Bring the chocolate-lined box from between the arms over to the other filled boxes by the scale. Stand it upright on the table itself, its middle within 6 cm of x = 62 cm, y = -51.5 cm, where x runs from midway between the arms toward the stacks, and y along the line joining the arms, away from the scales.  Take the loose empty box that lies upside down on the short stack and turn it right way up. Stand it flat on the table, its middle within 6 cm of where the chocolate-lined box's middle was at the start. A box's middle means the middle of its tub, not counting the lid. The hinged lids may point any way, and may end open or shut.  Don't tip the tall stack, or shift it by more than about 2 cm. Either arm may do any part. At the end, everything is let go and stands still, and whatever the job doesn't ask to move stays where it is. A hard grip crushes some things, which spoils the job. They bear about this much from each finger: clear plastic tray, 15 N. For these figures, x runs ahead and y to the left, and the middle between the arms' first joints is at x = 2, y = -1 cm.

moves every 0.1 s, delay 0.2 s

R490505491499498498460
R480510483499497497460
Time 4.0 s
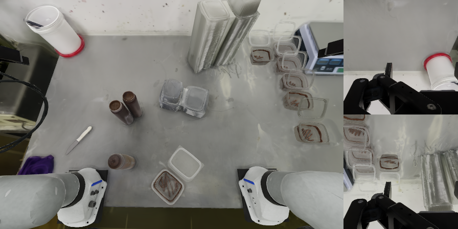C570 R611579322501587550400501500088e597540169 L388582318499589546400499499087e402538170

R473513476499496496460
R474513476499496497461
R475512478499497497471
R474512479499497497481
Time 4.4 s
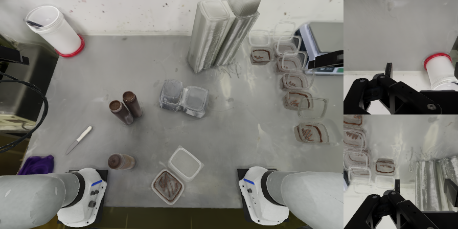C570 R601584313503588548400507493049e598549163 L388582318499589546400499499087e402538170

R473513478499496496491
R473513477498496496500
R482508485499498498500
R482509484499498498500
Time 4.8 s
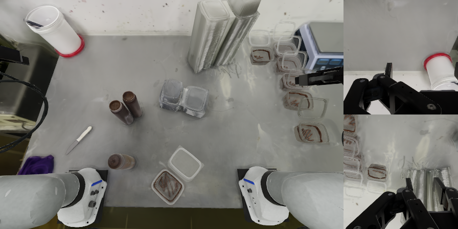C570 R592588305505588547401512488035e601558158 L388582318499589546400499499087e402538170

R479511482499496497500
R472514476499496496500
R481509483499498498500
R482510484499497498500
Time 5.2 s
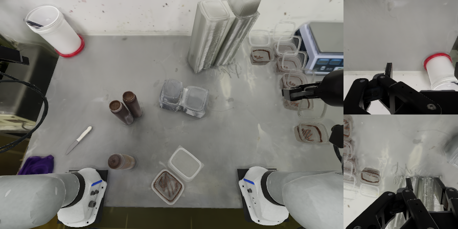C570 R584592298506588546403516483035e606565155 L388582318499589546400499499087e402538170

R479510483498496497500e524508502
R472513477499496496500e532511503
R480509483499498498500
R482510484499498498500
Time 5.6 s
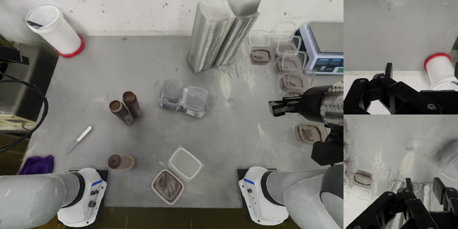C570 R575596290508589545404520478035e614570155 L388582318499589546400499499087e402538170

R481511483499497497500
R473513477499496496500e526497509
R481509483499497498500e527493511
R481509483498497498500
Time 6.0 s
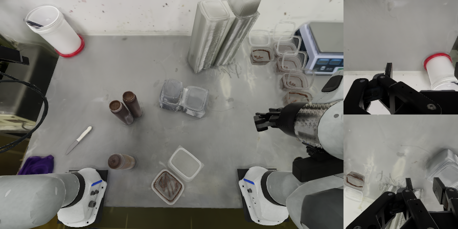C570 R567601283510589544406524474035e623571157 L388582318499589546400499499087e402538170

R479511483498497496500
R474513478499497495500
R481508484499498497500
R482509484499498498500e511485511
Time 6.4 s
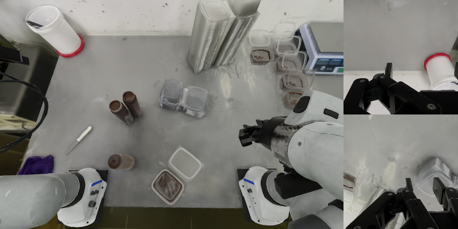C570 R558605276512590543409528468035e630567161 L388582318499589546400499499087e402538170

R478511481498497497500e508480512
R471514476498496496500
R481508484499497498500
R483508487499498498500
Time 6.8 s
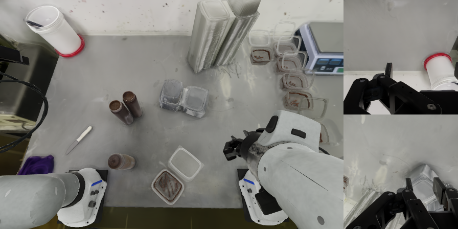C570 R549609268514590541412531463035e632561164 L388582318499589546400499499087e402538170

R479511482499497497500
R472514476499496496500
R480509484499497497500
R482509486499497498500
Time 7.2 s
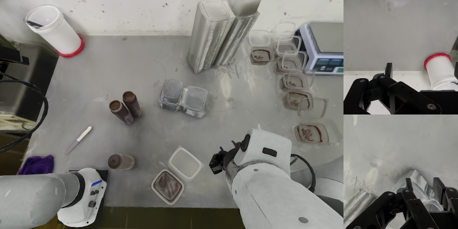C570 R541613261516590541416534459035e630555166 L388582318499589546400499499087e402538170

R478511483498497497500
R472514477498496496500
R481508485499498497500e482490499
R482508487499498498500e482493498
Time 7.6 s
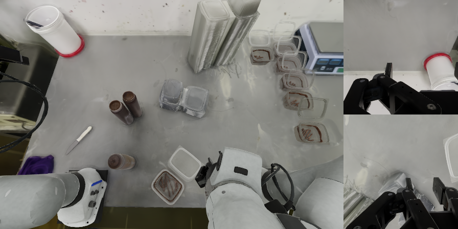C570 R532618253518590540420537454035e626549168 L388582318499589546400499499087e402538170

R479511482499497497500
R472514476498496496500
R480509485499498497500
R481508487499498497500
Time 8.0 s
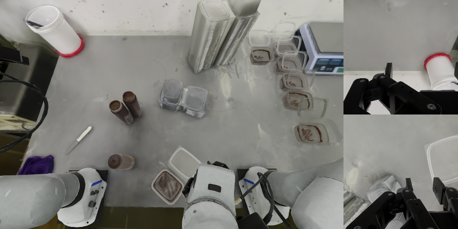C570 R524622246520589540424540449035e619544169 L388582318499589546400499499087e402538170

R479511482499497497500
R472514476498496496500
R481509487498498497500
R481509487499498498500
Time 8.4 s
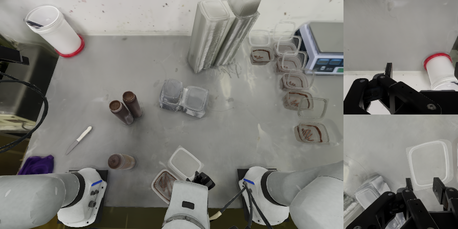C570 R514627238523589539428543445035e610539171 L388582318499589546400499499087e402538170

R479511482499496497500
R473514475499496496500
R480508487499498497500
R482510488499498497500
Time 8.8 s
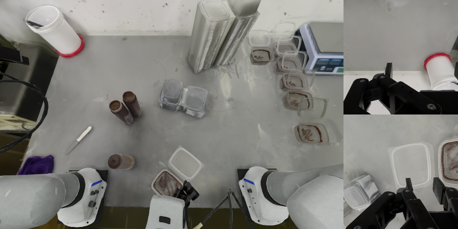C570 R506631231525589539433545441035e601537172 L388582318499589546400499499087e402538170

R481514483499497497500
R474519477499496496500
R482510489499498498500
R485512490498499498500
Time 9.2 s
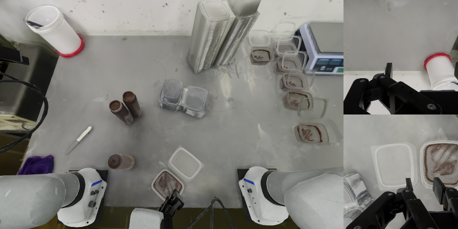C570 R499636225526588539437547437035e592536173 L388582318499589546400499499087e402538170

R485517486498498497500
R479522482499497497500
R484514491
R489510493500499499500
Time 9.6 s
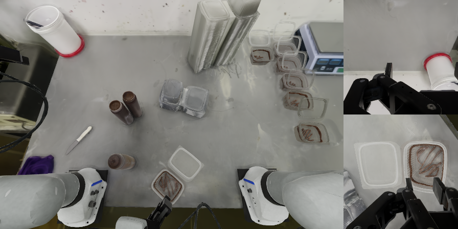C570 R492642219529588538441548435035e584538173 L388582318499589546400499499087e402538170

R492510492499498498500
R490512493
R491509496
R493507495500499499500
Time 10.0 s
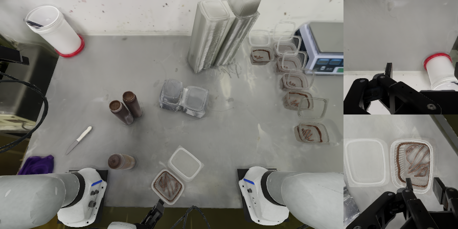C570 R488647217529588538443548433035e578541172 L388582318499589546400499499087e402538170

R496505495
R496505497
R496505497499500499500
R495505496
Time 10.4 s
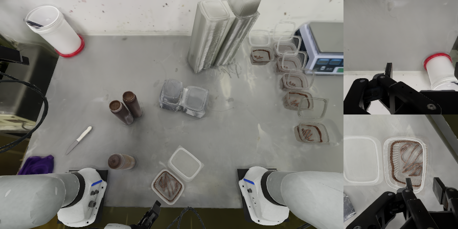C570 R486649215530587539444549433035e575543171 L388582318499589546400499499087e402538170

R495506497
R497503498
R499502499
hold
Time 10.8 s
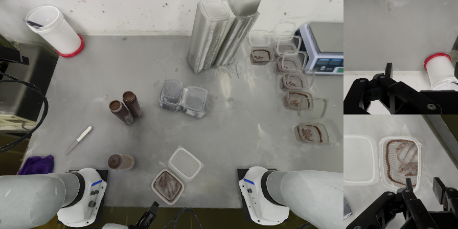C570 R484651214530587538445549432035e573544171 L388582318499589546400499499087e402538170

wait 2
R502508502
R504516504
R506527507
R506531508
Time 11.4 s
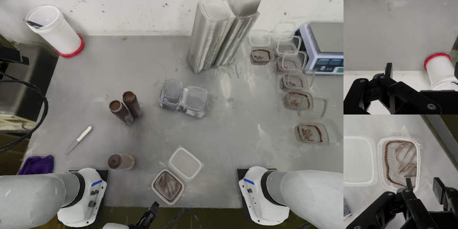C570 R485653215531587538445549433035e572546170 L388582318499589546400499499087e402538170

R507531509
R507529509
R507525508
R506522508
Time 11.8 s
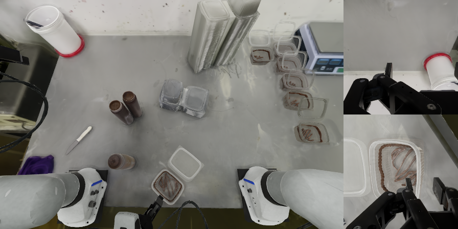C570 R489666218531587538445549433035e570550168 L388582318499589546400499499087e402538170

R505516507
R503513506
R502508503
R501505502
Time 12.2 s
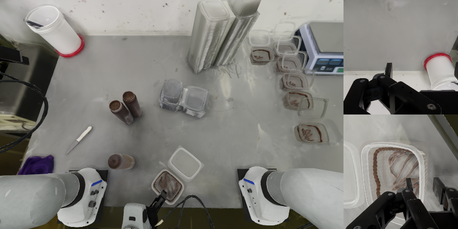C570 R491673221531587538445549433035e569552167 L388582318499589546400499499087e402538170

R500502501
hold
R500501500500500500476
R500501500500500500476
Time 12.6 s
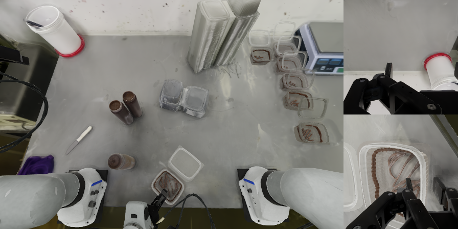C570 R491674222531587538445549433035e568553167 L388582318499589546400499499087e402538170

R500501500500500500480
R499500500500500500490
R499500500
hold
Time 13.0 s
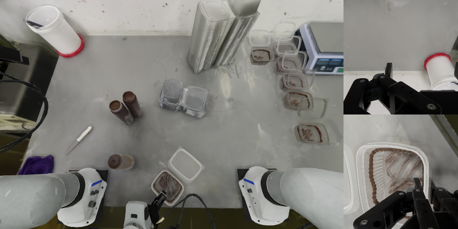C570 R491674221531587538445549433011e568553167 L388582318499589546400499499087e402538170

hold
hold
hold
hold
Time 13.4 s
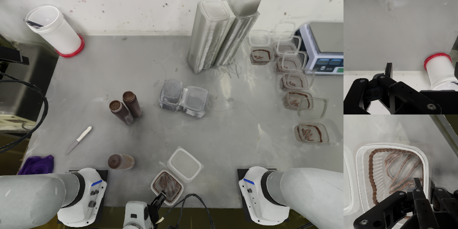C570 R491674222531587538445549433011e569552167 L388582318499589546400499499087e402538170

hold
R501496500
R501492501
R501484501499500501500
R502479501498500501500
R504474502497500502500
R505472503497500502500
R505474503497500503500
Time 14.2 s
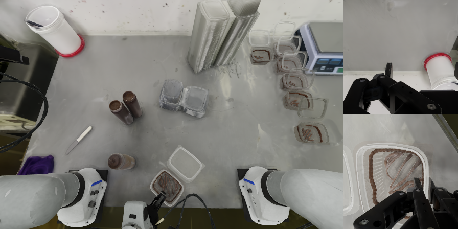C570 R491667222529589536444546432011e572548169 L388582318499589546400499499087e402538170

R505477502497500502500
R503485502
R503490502499500501500
R502495501
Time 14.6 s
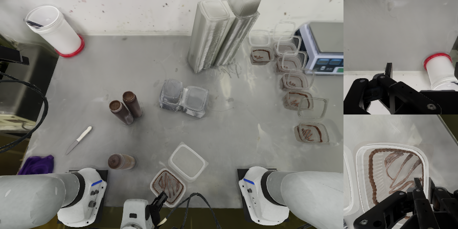C570 R492658223527591532442542430011e576542171 L388582318499589546400499499087e402538170

R502497500
hold
hold
hold
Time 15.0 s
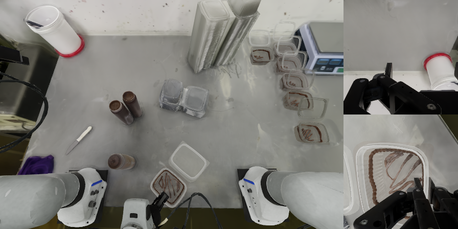C570 R492657223526591532442541430011e578541172 L388582318499589546400499499087e402538170

R507493510
R513486519
R519481525
R519481524
R517483522500501500500
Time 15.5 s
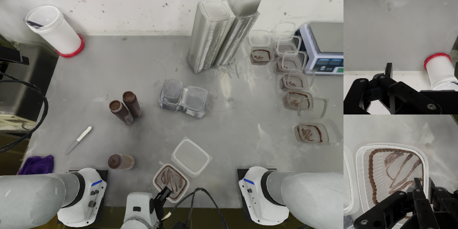C570 R497652230526591532442541430011e580538173 L388582318499589546400499499087e402538170

R517484523
R518484524
R520484526
R512490514
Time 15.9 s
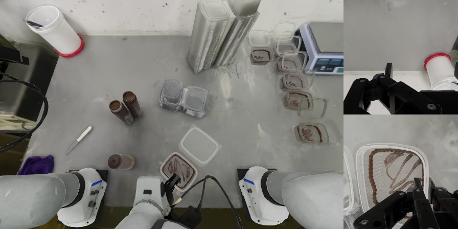C570 R505645242527591531441541431011e586534176 L388582318499589546400499499087e402538170

R512493516
R515494521500501500500 L501500500
R521492531
R512494519 L501500500
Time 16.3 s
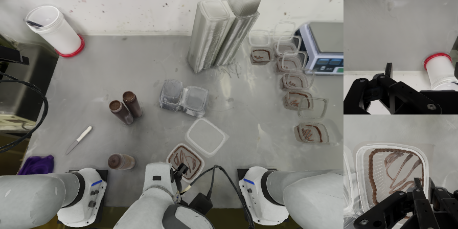C570 R510642248527591531440541431011e589533176 L388582318499589546400499499087e402538170

R512496517 L506502501
R516498522 L510503502501501500500
R522498532 L513503503
R514498522 L508502502
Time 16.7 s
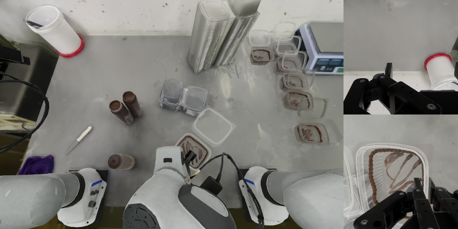C570 R517640258527591531440541431011e590532177 L390583319499589546400499499087e402538170

R513497519501501501500 L513503502501500500500
R516497523 L519504504502501500500
R522498532 L525506505
R514499522 L516504503502501500500
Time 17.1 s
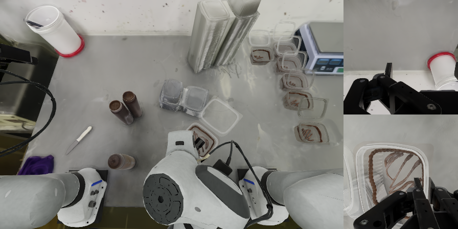C570 R524640267527591531439541432011e590532178 L396584320499588548400499500087e402538170

R512498521 L517504504
R515497524 L522506505502501499500
R522498532 L529507506503502500500
R514499522500501500500 L519505505
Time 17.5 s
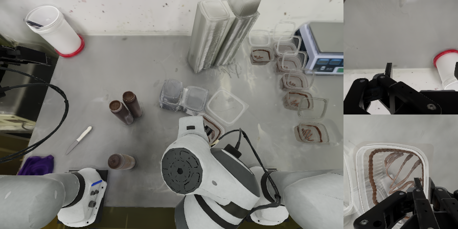C570 R530639278527591531439541432011e589531179 L404586321500587549400499502087e401538170

R512499519 L518505504
R515497524 L523505505502501499500
R521497532 L530507507503502500500
R514499523 L520506505
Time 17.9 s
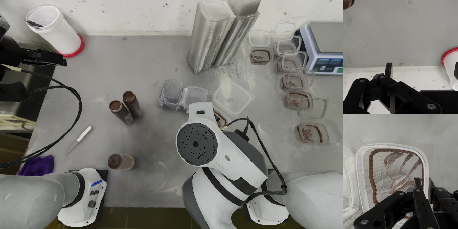C570 R539639289528591531438541433011e585529181 L415588324501585553400499504087e399536171

R512499520 L518505504501501500500
R515498524 L522504505
R521497532500501500500 L529507506502501499500
R514499523 L520505505
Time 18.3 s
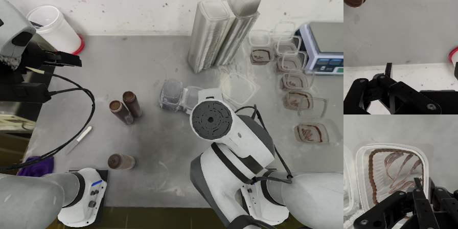C570 R544638297528591531439541433011e581528185 L422590325502584554400499506087e399534173

R512498521 L518505505502501500500
R515497524 L522505505502502500500
R522498531 L530508506503502500500
R514500523 L520506505
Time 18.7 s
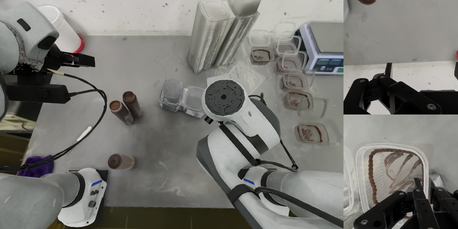C570 R551638307528591531438542433011e577525191 L431592327503583556400498508087e399531176

R514499520 L519505504
R519497521 L523505505502501500500
R527498527 L530507507502502500500
R516500518 L519505505
